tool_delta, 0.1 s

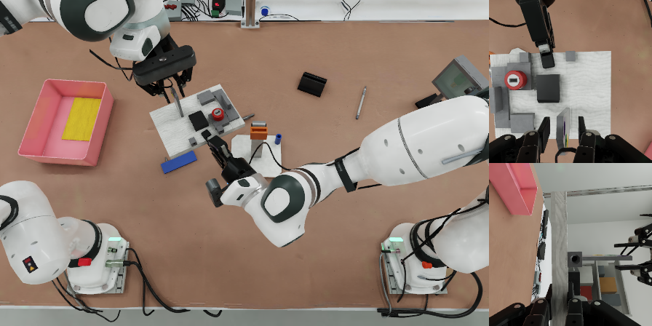R -102 719 351, -61 6 79, -1 -100 7, 18. L -175 620 418, 8 98 -16, -89 0 -45, 36. Camera 1036, 0 93 36, 100 0 0

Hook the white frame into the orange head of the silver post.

R499499499500500500482 L499497460500500500499
